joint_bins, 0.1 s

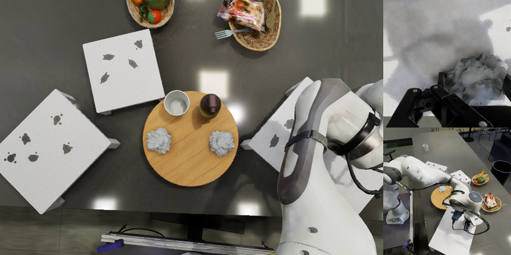R joints -15 18 -18 -103 8 121 0, 547 -326 157, 2 0 -100, 60 80 1, 76. Camera 425 20 899, 8 2 -100, 8 -100 -1

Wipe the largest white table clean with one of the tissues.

130 129 129 130 128 127 131 106
